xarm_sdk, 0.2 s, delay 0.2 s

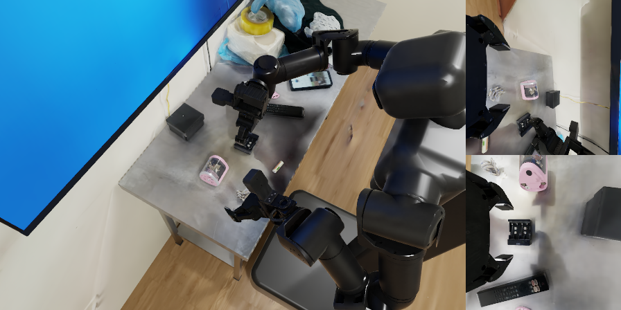R 456 -16 62, 0 1 -100, 5 -100 -1, 96. L 365 230 136, 81 -12 -58, -14 -99 1, 107. Camera 174 574 1059, 25 -43 -87, -87 -50 0
right.set_servo_cartesian([455.8, -16.4, 61.9, -179.7, -0.2, 3.1])
right.set_gripper_position(762)
left.set_servo_cartesian([364.7, 229.6, 135.6, 179.2, -54.8, -7.3])
left.set_gripper_position(850)

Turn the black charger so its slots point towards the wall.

right.set_servo_cartesian([457.3, -18.4, 61.1, -180.3, 0.2, 2.7])
right.set_gripper_position(754)
